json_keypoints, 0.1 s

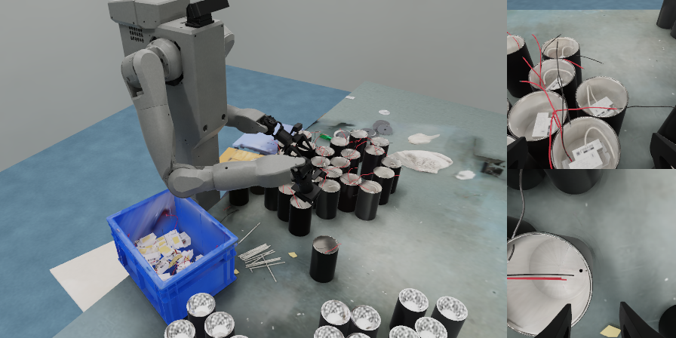R 574 38 191, 7 33 -94, 98 -21 0, 35. L 439 248 263, 93 0 -38, 0 -100 0, 89. Camera 1096 -1131 1212, -46 68 -56, 83 56 0
{"right": {"points": [566.1, -1.5, 304.4, 547.3, 44.0, 191.6, 601.2, 32.7, 191.4]}, "left": {"points": [328.1, 248.5, 308.5, 439.0, 193.3, 263.2, 439.5, 302.8, 263.6]}}

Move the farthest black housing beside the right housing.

{"right": {"points": [564.3, 1.5, 303.9, 545.0, 46.9, 191.0, 599.9, 35.8, 191.0]}, "left": {"points": [328.1, 248.5, 308.5, 439.0, 193.4, 263.2, 439.5, 302.7, 263.6]}}
